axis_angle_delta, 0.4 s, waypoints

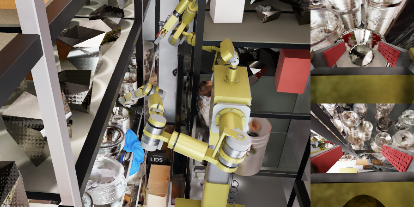R 418 -420 398, 56 1 -83, 0 -100 -1, 83. L 551 -178 127, 42 -64 -64, -83 -56 1, 75. Camera 164 1489 1263, 11 -82 -56, -99 -14 0

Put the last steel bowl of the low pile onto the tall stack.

right position: 0.0 0.0 0.0
left position: 0.3 2.3 2.2; rotation: -0.05 -0.12 -0.99 0.5; gripper: 8.3
